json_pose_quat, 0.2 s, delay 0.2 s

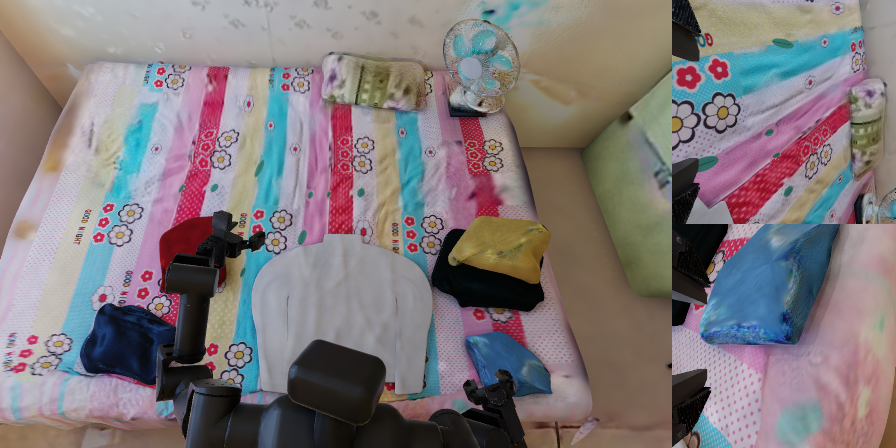R 206 -434 105, 51 -14 -85, -32 88 -34, 59. L 589 326 195, 79 -25 -56, -28 -96 3, 82. Camera -2 12 1325, 49 3 -87, 9 -100 2
{"right": {"position": [0.206, -0.434, 0.105], "rotation": [0.241, -0.205, 0.940, -0.128], "gripper": 0.059}, "left": {"position": [0.589, 0.326, 0.195], "rotation": [0.079, 0.876, -0.120, 0.461], "gripper": 0.082}}

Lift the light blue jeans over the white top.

{"right": {"position": [0.216, -0.438, 0.075], "rotation": [0.240, -0.200, 0.941, -0.130]}}
